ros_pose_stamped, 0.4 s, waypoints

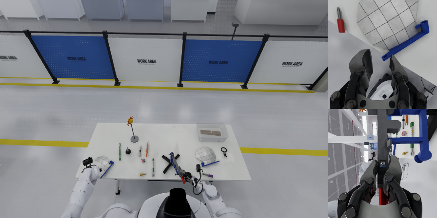R 377 -77 159, 61 79 -4, -1 -4 -100, 21. L 376 589 107, 44 27 -86, 54 -84 1, 34. Camera -101 44 1323, 70 2 -71, 3 -100 0
right_pose: {position: {x: 0.3773, y: -0.0769, z: 0.1588}, orientation: {x: -0.684, y: 0.225, z: -0.229, w: 0.655}}
right_gripper: {position: 0.0215}
left_pose: {position: {x: 0.3761, y: 0.5888, z: 0.1071}, orientation: {x: -0.924, y: -0.275, z: -0.257, w: 0.071}}
left_gripper: {position: 0.0335}

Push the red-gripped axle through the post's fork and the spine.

right_pose: {position: {x: 0.3772, y: -0.0770, z: 0.1589}, orientation: {x: -0.684, y: 0.225, z: -0.229, w: 0.655}}
right_gripper: {position: 0.0000}
left_pose: {position: {x: 0.3533, y: 0.7218, z: 0.0571}, orientation: {x: -0.924, y: -0.288, z: -0.242, w: 0.074}}
left_gripper: {position: 0.0339}
